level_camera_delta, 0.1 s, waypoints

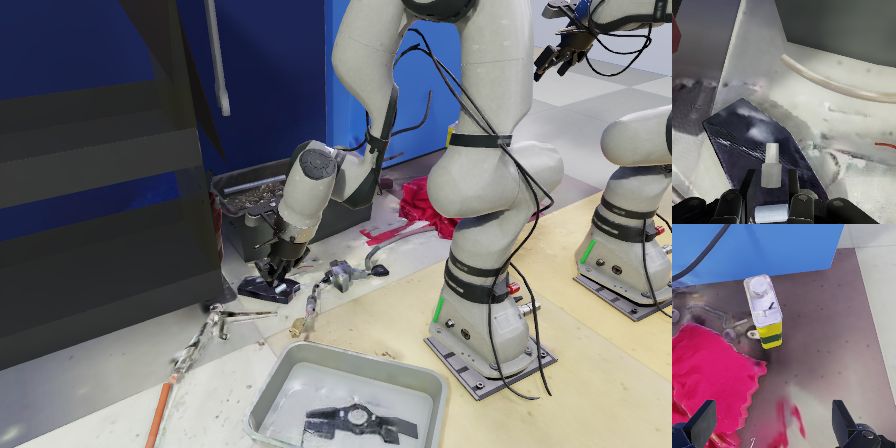R 563 341 1244, -19 88 43, 89 -2 45, 89. L -140 682 820, -31 93 21, 74 10 67, 28. Camera 724, 0 54 84, 100 0 0

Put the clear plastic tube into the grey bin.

L500500500500500500499
